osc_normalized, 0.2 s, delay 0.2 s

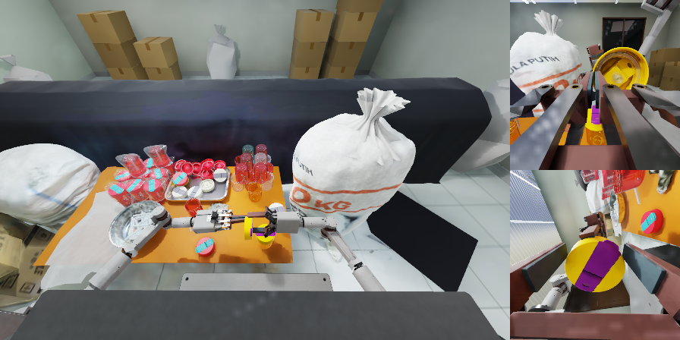R 421 30 222, -1 100 0, -24 0 -97, 77. L 436 46 226, -1 -99 15, -100 1 0, 3. Base. Camera 115 -1 842, 68 1 -73, 0 -100 0

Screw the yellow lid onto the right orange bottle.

[0.000, 0.000, 0.000, 0.000, 0.000, 0.000, -0.81, 0.000, 0.000, 0.000, 0.000, 0.000, 0.000, 1.00, 0.000, 0.000, 0.000]
